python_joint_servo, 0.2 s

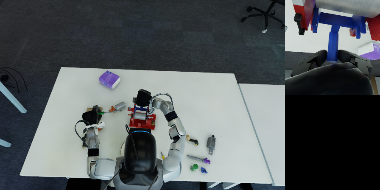R joints -81 -32 41 36 -79 -42 -15, 423 -8 168, 64 1 -77, -7 100 -4, 18, tips -14 72 128, -14 98 125, -50 43 60. L joints -11 24 13 -5 51 8 2, 351 251 93, 63 -23 -74, 78 14 61, 15, tips 5 71 122, 8 93 129, 45 40 55. Camera -152 3 1053, 56 -1 -83, 2 -100 3
right.servo_j([-1.410, -0.550, 0.724, 0.631, -1.383, -0.738, -0.253])
right.gripper.move(0.018)
right.move_thumb(-0.014, 0.072, 0.128)
right.move_index(-0.014, 0.098, 0.125)
right.move_middle(-0.050, 0.043, 0.060)
left.servo_j([-0.193, 0.416, 0.235, -0.096, 0.898, 0.146, 0.027])
left.gripper.move(0.015)
left.move_thumb(0.005, 0.071, 0.122)
left.move_index(0.008, 0.093, 0.129)
left.move_middle(0.045, 0.040, 0.055)

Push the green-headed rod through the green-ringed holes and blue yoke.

right.gripper.move(0.000)
right.move_index(-0.014, 0.099, 0.126)
left.servo_j([-0.248, 0.463, 0.205, 0.065, 0.824, -0.062, 0.133])
left.gripper.move(0.000)
left.move_thumb(0.005, 0.072, 0.122)
